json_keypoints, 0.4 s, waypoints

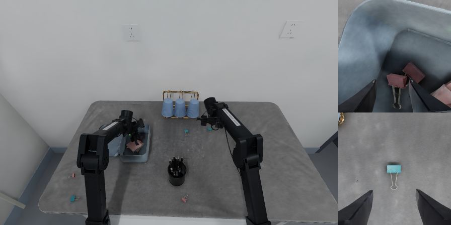R 541 -197 84, 38 -9 -92, -19 -98 2, 49. L 508 244 38, 46 -19 -87, -84 -39 -36, 36. Camera -121 15 854, 71 4 -71, 3 -100 -2
{"right": {"points": [495.8, -186.2, 194.0, 548.0, -163.3, 83.0, 534.6, -230.7, 84.1]}, "left": {"points": [453.1, 266.4, 142.0, 484.7, 232.4, 27.8, 532.1, 254.6, 48.2]}}

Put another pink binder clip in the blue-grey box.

{"right": {"points": [495.9, -186.3, 194.2, 548.2, -162.9, 83.1, 534.7, -231.2, 84.2]}, "left": {"points": [434.5, 267.0, 189.7, 459.5, 228.8, 73.3, 518.1, 259.2, 97.0]}}
